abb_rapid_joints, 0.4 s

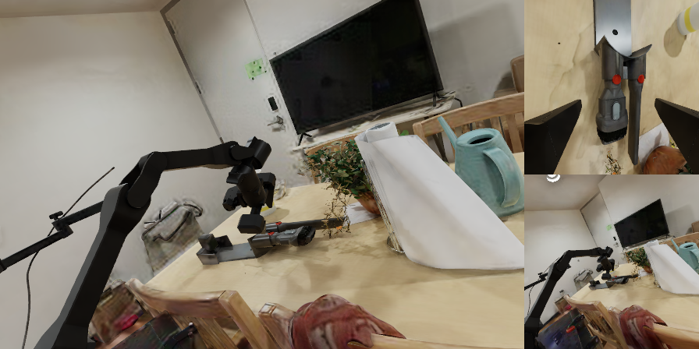R joints 16 143 124 -50 -20 -102, 529 209 131, 24 42 -88, 80 43 42, 86. Camera 156 -549 437, 47 86 -22, 76 -52 -39
MoveAbsJ [15.8,142.8,124.4,-50.3,-19.6,-101.7], vmax, fine, tool0;
g_MoveTo 86.0;

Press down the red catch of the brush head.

MoveAbsJ [17.1,144.8,125.5,-48.5,-18.7,-100.7], vmax, fine, tool0;
g_MoveTo 26.6;
